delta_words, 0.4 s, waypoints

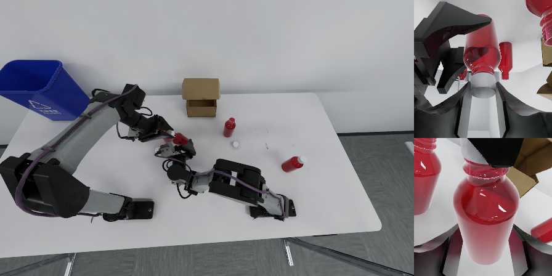R -89 633 286, -7 0 100, 87 -49 6, 57. L -141 543 286, 48 88 2, -8 3 100, 31. Camera 728, 3 90 44, 100 -3 0

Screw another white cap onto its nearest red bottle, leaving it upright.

R left 1 up 2 ccw 1 tipleft 1 close 5 L right 5 down 8 near 4 tipaway 8 cw 16 tipright 1 close 10
